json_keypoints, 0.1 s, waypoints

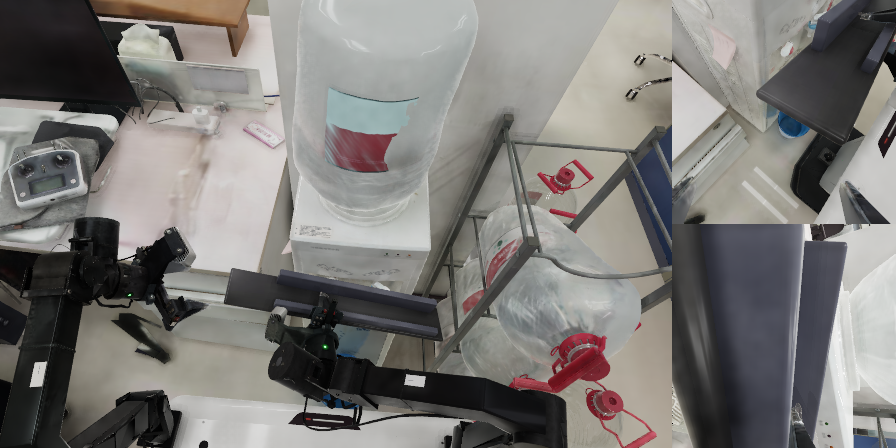R 227 -2 184, 93 10 -34, 36 -27 89, 26. L 209 230 250, 33 -56 -76, -80 -60 9, 87. Camera -81 -44 932, 55 3 -84, 8 -100 1
{"right": {"points": [114.5, -13.7, 225.3, 218.4, 4.3, 163.6, 234.8, -8.3, 204.6]}, "left": {"points": [168.9, 296.8, 341.1, 166.2, 197.8, 254.7, 251.6, 261.7, 245.2]}}

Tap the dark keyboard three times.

{"right": {"points": [121.4, -16.2, 247.5, 224.6, 1.7, 188.1, 233.4, -6.2, 204.2]}, "left": {"points": [164.9, 314.7, 342.5, 165.0, 207.1, 266.9, 248.0, 273.6, 249.2]}}
